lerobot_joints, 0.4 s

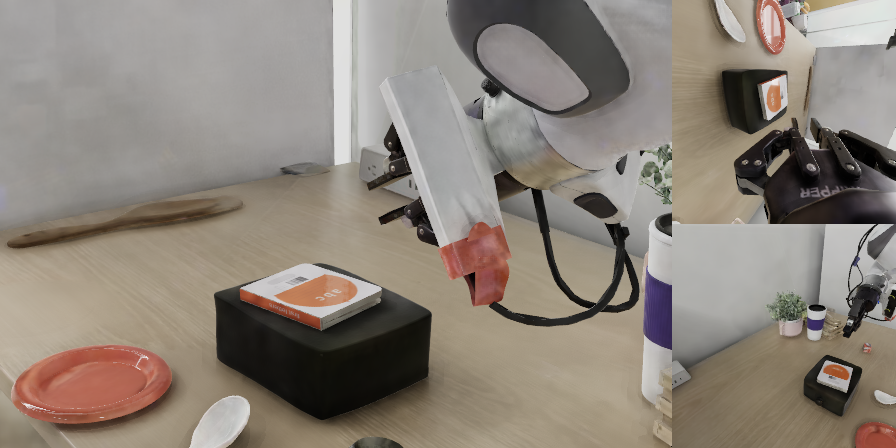R joints -12 33 -4 -100 60 99 -48, 622 43 186, 1 86 -50, -3 50 86, 26. Camera 103 -537 426, 59 74 -32, 78 -62 0
{"j1.pos": -12.4, "j2.pos": 32.9, "j3.pos": -4.2, "j4.pos": -100.1, "j5.pos": 60.4, "j6.pos": 99.0, "j7.pos": -48.0, "grip.pos": 29}

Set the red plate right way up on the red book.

{"j1.pos": -10.9, "j2.pos": 31.3, "j3.pos": -5.5, "j4.pos": -102.6, "j5.pos": 58.8, "j6.pos": 101.1, "j7.pos": -46.5, "grip.pos": 29}
